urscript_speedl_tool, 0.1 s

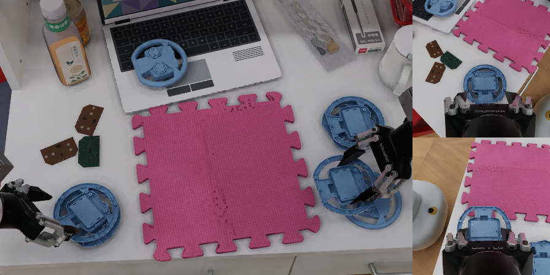R 229 947 442, -50 86 -11, -23 -1 97, 63. L -224 934 385, 39 86 32, 67 -2 -74, 76. Camera 1007, 0 87 49, 100 0 0

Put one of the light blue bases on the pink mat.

speedl(in_tool([0.122, 0.046, 0.077, 0.13, 0.00, -0.22]), a=5) # right
rq_move(123) # right
speedl(in_tool([0.000, 0.000, 0.000, 0.00, 0.00, 0.00]), a=5) # left
rq_move(67) # left
